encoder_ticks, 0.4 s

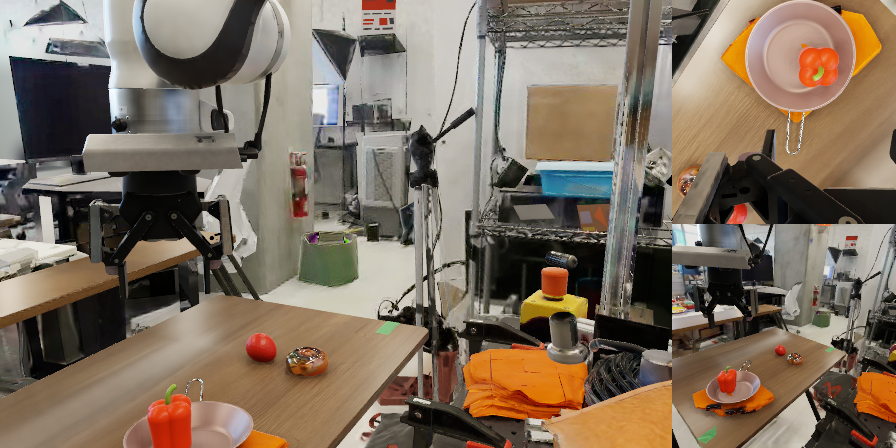R joints 30 30 -12 -106 6 135 64, 611 209 187, 0 0 -100, 76 65 0, 83. Camera 160 694 398, 44 -87 -20, -89 -45 0
2394,2387,1907,843,2118,3587,2780,83

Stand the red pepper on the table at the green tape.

2420,2406,1919,816,2119,3631,2790,88
